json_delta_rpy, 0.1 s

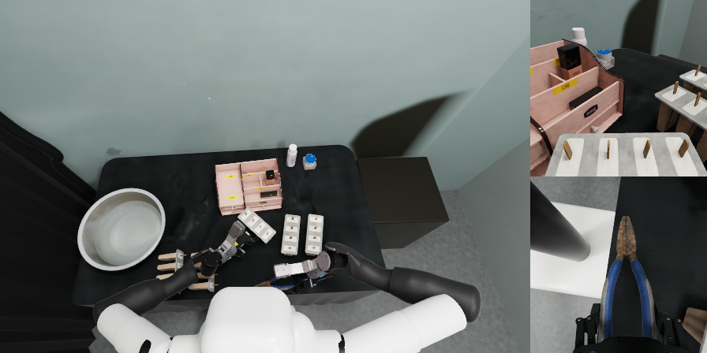R 217 -113 101, -8 47 -88, 99 16 -1, 65. L 426 19 63, 64 -62 -45, -69 -72 0, 62. Camera 54 -21 1227, 47 -1 -88, -2 -100 0

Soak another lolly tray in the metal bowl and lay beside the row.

{"right": {"grip": 0.75}, "left": {"position": {"x": 0.1, "y": 1.4, "z": 12.7}, "grip": 0.29}}
